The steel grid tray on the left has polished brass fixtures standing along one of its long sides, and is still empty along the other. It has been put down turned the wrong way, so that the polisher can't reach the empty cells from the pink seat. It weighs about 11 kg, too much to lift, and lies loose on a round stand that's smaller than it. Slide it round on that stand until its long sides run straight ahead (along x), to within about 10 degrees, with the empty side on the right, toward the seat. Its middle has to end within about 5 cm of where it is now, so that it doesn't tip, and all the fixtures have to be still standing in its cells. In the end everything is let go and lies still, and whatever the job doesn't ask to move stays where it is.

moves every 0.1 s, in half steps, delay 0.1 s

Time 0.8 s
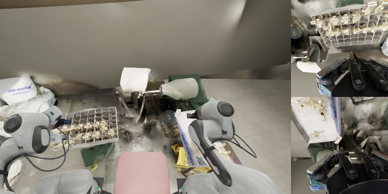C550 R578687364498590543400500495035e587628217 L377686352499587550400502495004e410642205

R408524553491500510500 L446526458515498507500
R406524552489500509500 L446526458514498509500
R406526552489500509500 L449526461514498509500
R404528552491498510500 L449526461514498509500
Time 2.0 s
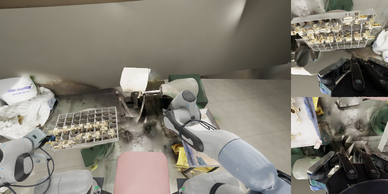C550 R542702378489595530401492490035e584611249 L352704336494581559400499492001e398680189

R400534546491500510500 L462518469517494505500
R399536548491498510500 L452528466511496506500
R423524539493500508500 L467522473506496506500
R447514529495502509500 L481510486506498508500
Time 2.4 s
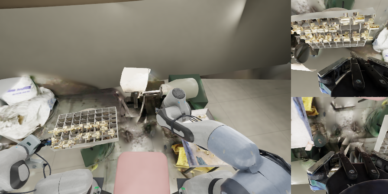C550 R530708383487596526401490488035e581609260 L346708333496577564400502491001e400693189

R468502521498504508500 L495496496506498508500
R479494514500504506500 L503490505506500508500
R482490509500504506500 L506488508506500508500
R483490507501504504500 L506488508504500508500
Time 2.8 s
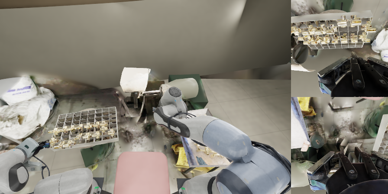C550 R527710385486596524401489488035e579609266 L344710331495577564400501490001e404694189

R486494506 L506488506505500506500
R488498505 L505488504505500504500
R493502502 L505486504506500502500
R497504503 L507486504506500502500
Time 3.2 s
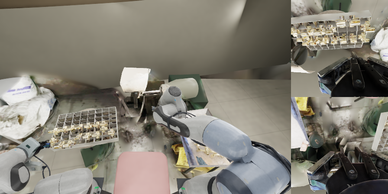C550 R525708386485596524401487489035e579609266 L343710331493577564400499490001e404694189

R499504502 L508486507506500502500
L510486507506500500500
L512486508506502500500
L513486511506502500500
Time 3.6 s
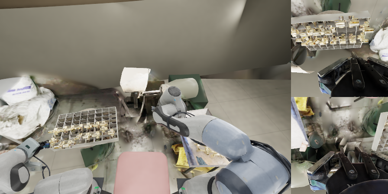C550 R525709386485596524401487489035e579609267 L343710330492577563401499489001e404694189

L513486511506502500500
L512486510506502502500
L512484510506502502500
L510484509508502502500
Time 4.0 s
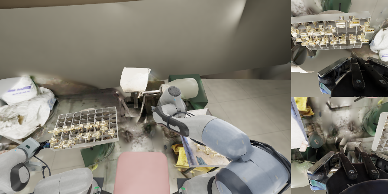C550 R525709386485596524401487489035e579609268 L343710330493577563401499489001e404694189

L510484509508502502500
R474510509497498501500 L487492508510502503500
R448522517494496505500 L464498508511500504500
R439528521494496505500 L455500509513500504500e506466500
R426538527492496506500 L439502506516500503500e506444500
R421544532490498505500 L420518494511498504500
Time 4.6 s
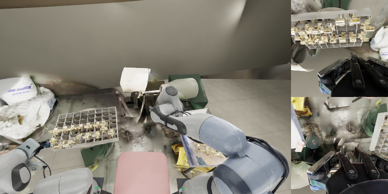C550 R519711387483596523402485488035e578609271 L342710333492573568401499490001e404696189

R428538530492498506500 L417544476
R425538533492498506500 L403572461494492498500e503384503
R421540532492496506500 L385588451490488499500e499368504
R442528524494496505500 L390596442482488498500
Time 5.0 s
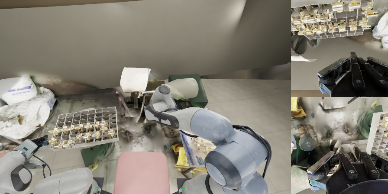C550 R508717391480596518402482487035e574610282 L339705338493561579400497493001e403697189

R463518518 L398606437470486497500
R484506510 L412606434466486496500e500340506
R496498505 L417602436463486497500e500336506
R499494502 L421602437464486495500
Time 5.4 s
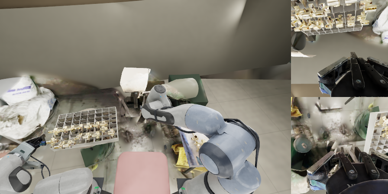C550 R502720393478596516403480486035e572612288 L336705338493556582400497493001e404697189

R502496501 L424604436462486494500
R491502501 L426610437463488492500
R466518508496498501500 L429626440467490492500
R441532515493498502500 L437640449469494490500e480370510
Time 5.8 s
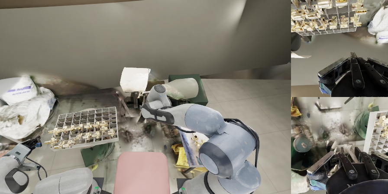C550 R501720393478596516403480486035e572612289 L328706335488556582401495489001e404692188

R445532516493498502500 L461634458472496489500e480382510
R450534520493498502500 L472630464471498491500
R446538525493498502500 L472634464471498491500
R435542528493496502500 L466646462473498493500
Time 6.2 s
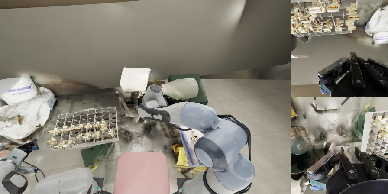C550 R493724395476596513404477486035e569615296 L321711333486554583401496486001e403688188

R447534521 L470638461471498493500
R454530519 L475634461470498495500
R449536522496496501500 L476638457470498495500
R438540524496496501500 L473650454472498495500
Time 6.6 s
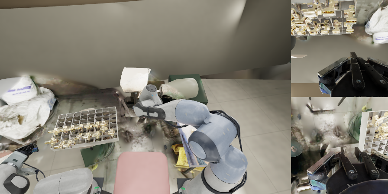C550 R485728397473596509404475486035e566619303 L317717332486551585401497485001e401689189

R451534522 L481640454470498495500
R457532522496496499500 L483634453468498494500
R451538522496496501500 L487638450470498497500
R440544525496496501500 L485650447471498497500
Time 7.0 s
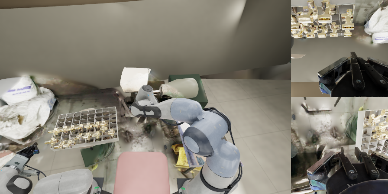C550 R478732398471596507405473485035e563622308 L315724332485549586401498485001e399692189

R452536520 L491642449470500497500
R457534518 L493636448470500497500
R452538520496496499500 L496636446471500497500
R441544521496494501500 L497646444473498498500
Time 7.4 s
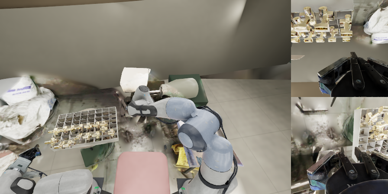C550 R470737400469595504406470485035e559627314 L313732331485547587401498484001e398694189

R454536519496496499500 L498636445472498495500e478432504
R461536517496496499500 L500628446472500495500e476432503
R454540519494496498500 L503630444473500498500
R441546519494494498500 L503644442473500498500
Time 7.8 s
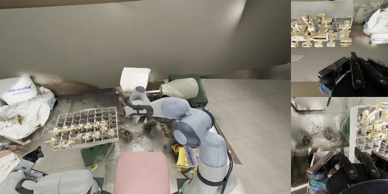C550 R462743402466594502407467485035e555634320 L312740331483544588402498482001e396696189

R453538515494494498500 L504634440473500498500
R460536515497494497500 L506626441473500498500
R455542517496494499500 L506626441475500499500e479448500
R444548518494494498500 L508636442477500499500e477458501
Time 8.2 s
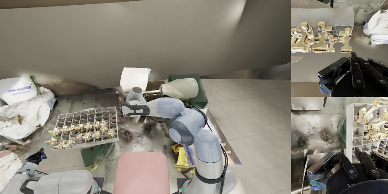C550 R455747403465594499408465484035e551640324 L312747330483543589402498482001e395698189

R445546516494494498500 L508636442477500499500
R436554518494494500500 L512642443478500497500
R438556518496494501500 L512638443478500497500
R442554517496494501500 L510632442479500500500
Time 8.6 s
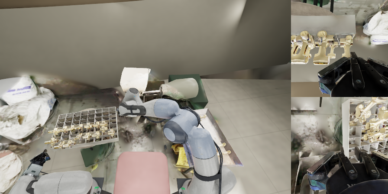C550 R446753404463593495409463484035e547648328 L314756331482540590402499481001e393702190

R459540516 L507616439477500499500e482462498
R466534514497496497500 L507608439477500499500e478454497
R473528512499496497500 L507604437475500499500
R476524511499494497500 L508604433475502499500
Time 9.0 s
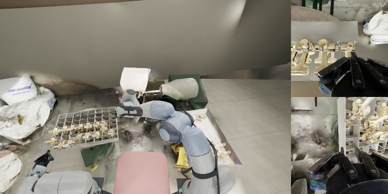C550 R439760405461592493410460484035e543657331 L315763332481537591402499480001e392707191

R478522510499494496500 L507600431473502498500
R481520507499494496500 L506596428475500499500e483438493
R483520507499496496500 L506592428475500499500e482434492
R487520508 L508592429475502499500
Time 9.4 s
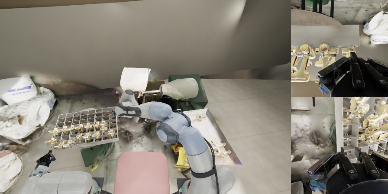C550 R435762406460591491410459484035e541662332 L315767333480536591402499480001e390709192

R487520507 L508592427473502498500
R489518507501496496500 L504590426473502498500e484434491
R494514506501496496500 L503584423473500498500e482430490
R498510506501496496500 L503580423473500498500
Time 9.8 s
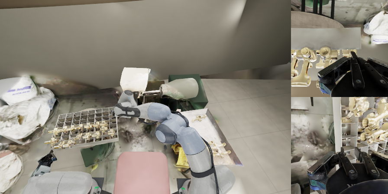C550 R433764406460591490410458484035e539665332 L316769334481535592402499480001e389709192

R501508504502496494500 L503576423471502497500
R503504503502496494500 L502576421471502497500
R504504501502496494500 L502574419471502497500
R504504501502496494500 L502574419471502497500
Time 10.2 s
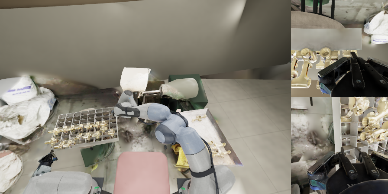C550 R433765406459591491411458484035e539667333 L316770334480535592402499479001e388709192

R504504501 L504570422471502497500
R501504503 L508560429473504498500
L510546436475504499500
L509536444479504500500
